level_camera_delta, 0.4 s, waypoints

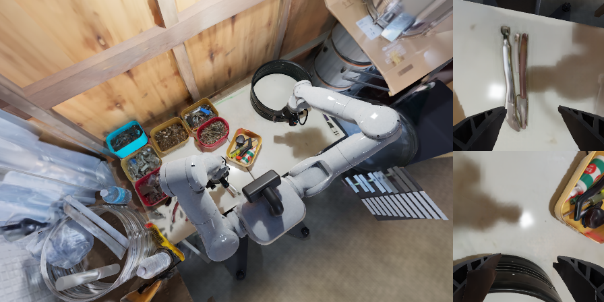R 291 1058 508, -14 99 -1, -99 -14 -7, 64. L -35 1163 202, 9 99 -10, -73 -1 -68, 56. Camera 1258, 0 95 31, 100 0 0

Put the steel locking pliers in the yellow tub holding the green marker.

R500500500500500500499 L531541504500500500500
